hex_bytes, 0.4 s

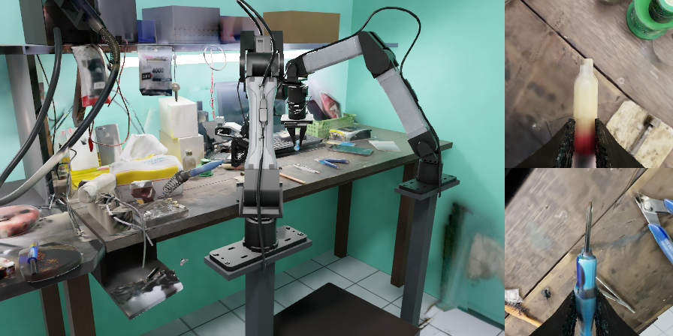R 151 335 1353, 6 99 12, 99 -4 -16, 17. L -46 349 1167, -41 91 7, 19 0 98, 18. Camera 416, 0 30 95, 100 -1 0

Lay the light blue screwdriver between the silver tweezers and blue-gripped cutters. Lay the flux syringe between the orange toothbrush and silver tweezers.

78993A83F8827F7472FD9800800800800800800F58
